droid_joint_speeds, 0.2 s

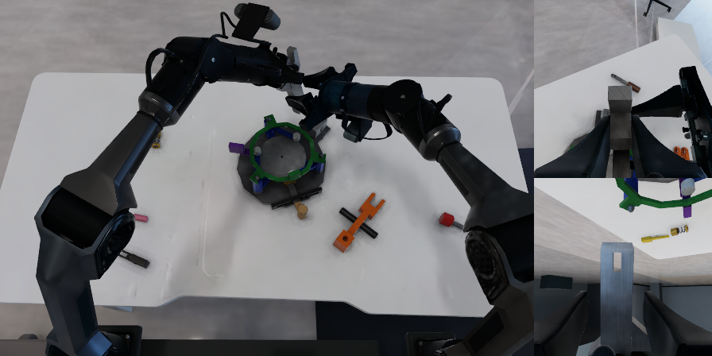R joints 18 108 -82 63 33 100, 454 -41 211, 49 69 -54, -82 58 0, 44. L joints -28 117 -115 -25 49 9, 469 -15 259, 45 -59 -67, -54 -78 32, 16. Camera 2 1 852, 40 2 -92, 2 -100 -1

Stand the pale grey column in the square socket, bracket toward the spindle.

[-0.04, -0.09, 0.06, -0.04, 0.06, 0.03, 0.55, 0.00, -0.01, 0.03, -0.01, -0.02, 0.01, 1.00]
